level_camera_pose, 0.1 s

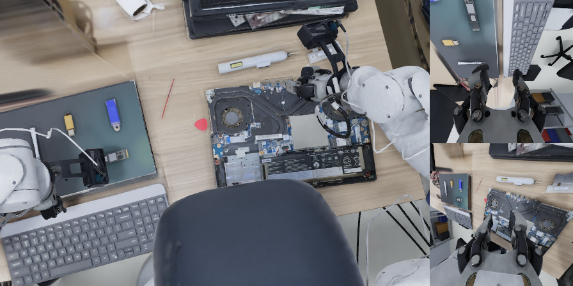R 161 1024 287, -54 79 30, 83 42 37, 35. L -309 1046 68, 1 100 -5, 25 -5 -97, 48. Camera 1216, 0 99 16, 100 0 0
R540756322446579530583542537035 L423762267501600495525495403048

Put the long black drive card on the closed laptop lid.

R540756322446579531583542537035 L421758264501600496525496403050
